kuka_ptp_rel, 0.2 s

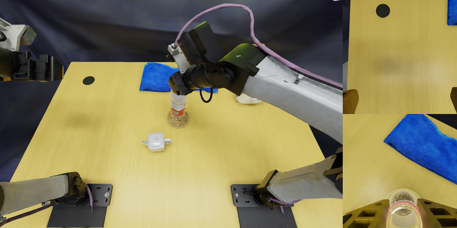R joints 45 90 84 -43 7 7, 316 -23 233, 54 38 -75, 58 -82 1, 27. L joints 14 77 98 -83 7 11, 276 358 306, 48 0 -88, 1 -100 1, 94. Camera -28 0 620, 50 0 -87, 0 -100 0

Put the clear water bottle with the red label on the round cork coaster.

R: PTP_REL {A1 -0.13, A2 0.07, A3 -1.32, A4 1.34, A5 -0.37, A6 0.05}
R: GRIP(25.4)
